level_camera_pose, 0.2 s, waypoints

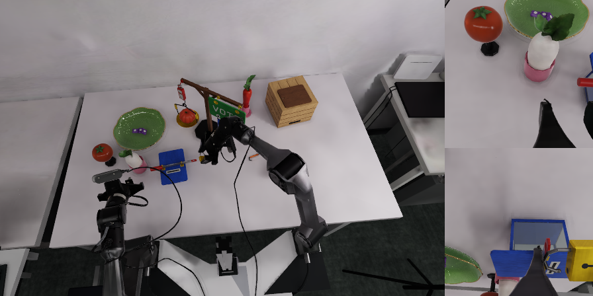R -100 912 472, -50 86 -11, 23 2 -97, 48. L -366 829 330, -22 66 72, 96 2 28, 32. Camera 1034, -2 87 49, 100 3 0
R475728368450586489523502403048 L409707332478566572596502528032

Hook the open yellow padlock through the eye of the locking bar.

R472729368448585490521501402047 L409707332478566572596502528033
